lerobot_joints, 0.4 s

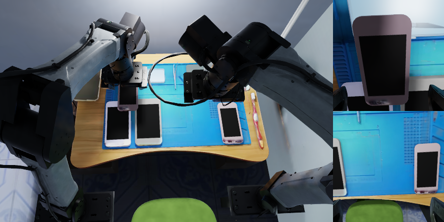R joints 41 90 88 -79 8 41, 246 -91 191, 21 -1 -98, -1 -100 0, 86. L joints -23 111 85 -62 -1 -22, 341 124 66, 4 0 -100, -2 -100 0, 81. Camera -10 40 723, 37 -5 -93, -4 -100 3
{"right_j1.pos": 40.7, "right_j2.pos": 89.7, "right_j3.pos": 87.7, "right_j4.pos": -78.9, "right_j5.pos": 8.3, "right_j6.pos": 40.6, "right_grip.pos": 88, "left_j1.pos": -23.4, "left_j2.pos": 111.0, "left_j3.pos": 85.2, "left_j4.pos": -62.1, "left_j5.pos": -0.8, "left_j6.pos": -22.1, "left_grip.pos": 82}

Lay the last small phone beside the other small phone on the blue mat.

{"right_j1.pos": 40.7, "right_j2.pos": 89.7, "right_j3.pos": 87.7, "right_j4.pos": -78.9, "right_j5.pos": 8.3, "right_j6.pos": 40.6, "right_grip.pos": 87, "left_j1.pos": -23.3, "left_j2.pos": 112.4, "left_j3.pos": 82.1, "left_j4.pos": -57.9, "left_j5.pos": -1.2, "left_j6.pos": -22.2, "left_grip.pos": 81}
